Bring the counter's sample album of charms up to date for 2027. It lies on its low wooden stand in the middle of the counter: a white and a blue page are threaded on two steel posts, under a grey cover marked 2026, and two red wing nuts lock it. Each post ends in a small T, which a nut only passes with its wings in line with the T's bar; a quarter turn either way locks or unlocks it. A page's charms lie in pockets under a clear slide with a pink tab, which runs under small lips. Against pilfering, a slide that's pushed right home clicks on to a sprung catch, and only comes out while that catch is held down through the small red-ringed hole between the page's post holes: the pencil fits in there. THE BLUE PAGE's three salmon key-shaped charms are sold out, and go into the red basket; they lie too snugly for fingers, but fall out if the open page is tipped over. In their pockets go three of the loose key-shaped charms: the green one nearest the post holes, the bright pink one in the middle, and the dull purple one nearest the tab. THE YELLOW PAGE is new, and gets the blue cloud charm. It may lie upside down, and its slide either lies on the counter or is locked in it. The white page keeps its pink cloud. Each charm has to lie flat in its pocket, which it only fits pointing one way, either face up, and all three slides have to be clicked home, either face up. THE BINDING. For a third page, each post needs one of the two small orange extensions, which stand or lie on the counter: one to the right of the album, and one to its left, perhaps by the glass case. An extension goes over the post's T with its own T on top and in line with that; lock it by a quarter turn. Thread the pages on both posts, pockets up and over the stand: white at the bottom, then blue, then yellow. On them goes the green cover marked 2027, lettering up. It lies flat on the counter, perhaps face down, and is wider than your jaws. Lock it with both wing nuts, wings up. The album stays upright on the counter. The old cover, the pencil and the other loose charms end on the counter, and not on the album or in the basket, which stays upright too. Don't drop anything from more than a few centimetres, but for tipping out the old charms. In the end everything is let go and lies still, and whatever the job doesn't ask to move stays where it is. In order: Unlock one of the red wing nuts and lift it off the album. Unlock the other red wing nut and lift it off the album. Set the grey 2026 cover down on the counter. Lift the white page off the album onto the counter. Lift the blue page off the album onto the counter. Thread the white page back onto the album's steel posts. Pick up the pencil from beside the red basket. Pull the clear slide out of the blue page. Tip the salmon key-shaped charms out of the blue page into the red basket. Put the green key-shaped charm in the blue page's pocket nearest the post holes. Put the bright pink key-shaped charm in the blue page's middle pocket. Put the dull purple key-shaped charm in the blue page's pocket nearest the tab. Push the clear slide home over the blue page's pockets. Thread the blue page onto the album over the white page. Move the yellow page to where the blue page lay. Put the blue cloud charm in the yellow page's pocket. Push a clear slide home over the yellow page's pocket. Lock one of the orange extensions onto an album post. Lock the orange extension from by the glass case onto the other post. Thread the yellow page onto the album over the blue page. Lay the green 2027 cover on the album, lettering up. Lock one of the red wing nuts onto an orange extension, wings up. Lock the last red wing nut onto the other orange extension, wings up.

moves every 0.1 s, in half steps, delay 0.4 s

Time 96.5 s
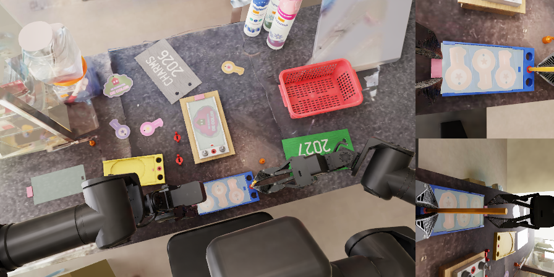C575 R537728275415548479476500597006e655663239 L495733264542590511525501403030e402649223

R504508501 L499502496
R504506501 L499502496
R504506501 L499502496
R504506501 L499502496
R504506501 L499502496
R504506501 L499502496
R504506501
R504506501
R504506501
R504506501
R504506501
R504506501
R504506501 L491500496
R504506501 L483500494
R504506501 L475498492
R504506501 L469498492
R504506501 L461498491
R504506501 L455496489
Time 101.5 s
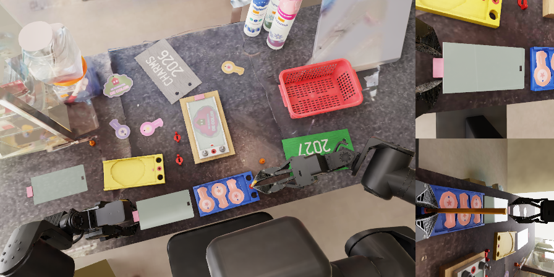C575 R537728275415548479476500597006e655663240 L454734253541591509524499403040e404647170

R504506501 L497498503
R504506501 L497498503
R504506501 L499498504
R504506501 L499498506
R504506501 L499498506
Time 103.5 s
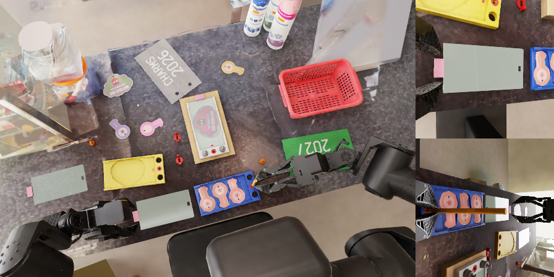C575 R538727275415549479476500597006e655663238 L453732253541591509524499403043e404647169

R590472528 L611490525508502469513
R613468534 L618494524508502467506
R613472536501506502495 L616498522506502468500
R603474533e490518456 L616502522506502468500
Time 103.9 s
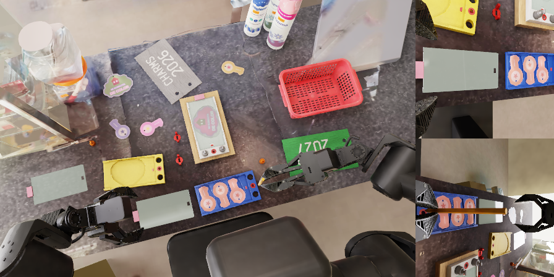C575 R543719276416549477474501597006e656663231 L463724257550586513525500403085e404648171

R574480524e492516475 L615506520506502468500
R548480522 L615510518504502466500
R520486509 L600518514503502472500
R505492505 L583528508501502478500
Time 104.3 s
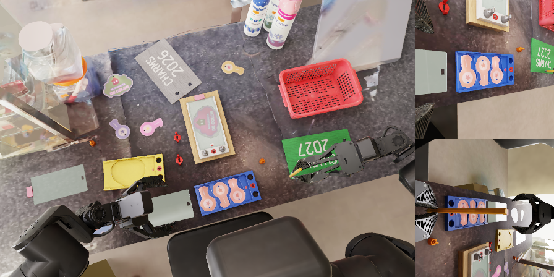C575 R565714281416549477475501597006e655665219 L488722263569570518525501403095e400649183

R498494500 L559528504500502484500
R498494500 L539528499498502489500
R498494500 L518516500
R498494500 L505506497
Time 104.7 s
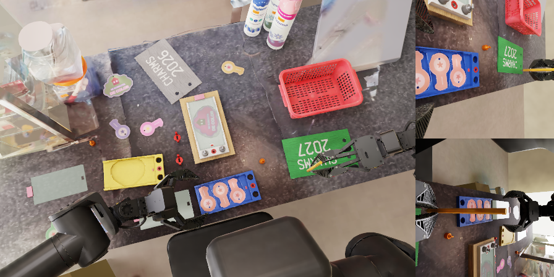C575 R574712284415549479476501597006e654667216 L509723269582553522524502403095e399653200

R498494501
R498496501
hold
hold
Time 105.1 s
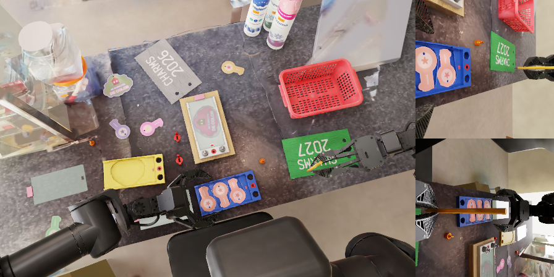C575 R574712284415549479476501597006e654667216 L516727269586547521524500403095e400656209

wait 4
L504518501500496500500
L508534502500492500500
L507536496
L505530495
L502526500
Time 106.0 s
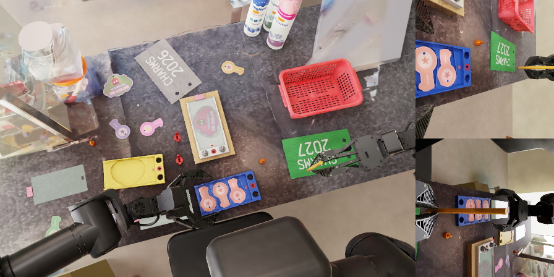C575 R574711284415548479476500597006e654667216 L516727270586547522524500403095e400657209

L500524500
L500514498
L500506498
hold
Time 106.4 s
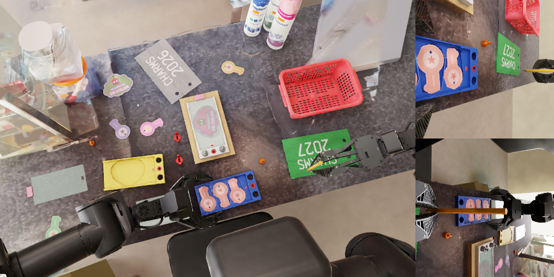C575 R574711284415548479476500597006e654667216 L517733270585547524527500404095e401659211

hold
L502500500500498500475
L502500500500498500475
L500500498500500500479
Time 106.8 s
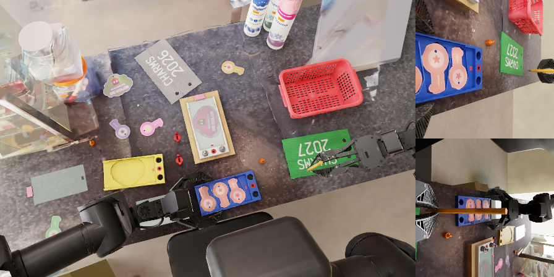C575 R574711284415548479476500597006e654667216 L517736270585547524527500404095e401660212

L500500498500500500483
L500500498500500500483
L500500498500500500483
hold
